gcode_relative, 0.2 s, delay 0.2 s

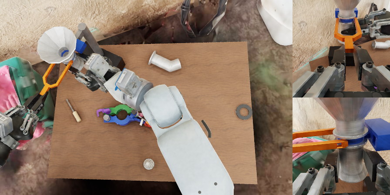R 432 88 298, 48 86 -18, 87 -49 -3, 34. L 329 139 325, 86 -43 -25, -45 -89 0, 12. Camera 147 -199 967, 26 11 -96, 3 -99 -11

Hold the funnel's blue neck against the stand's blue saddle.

T1 G91 G1 X0.0 Y0.0 Z0.0 A0.0 B0.0 C0.0 S19.9
T2 G91 G1 X1.2 Y-0.7 Z-0.6 A0.0 B0.0 C0.0 S0.0
